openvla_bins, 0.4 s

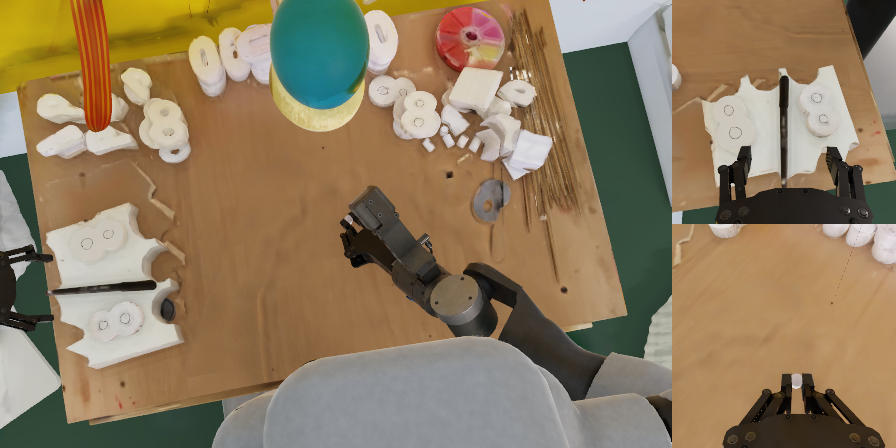R 21 -3 1210, -52 -42 74, 73 -68 12, 10. L -383 84 1110, 74 6 67, 7 99 -16, 71. Camera 1248, 0 -16 -99

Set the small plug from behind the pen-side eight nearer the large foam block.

93 148 126 128 120 80 0 128 128 128 128 128 128 254
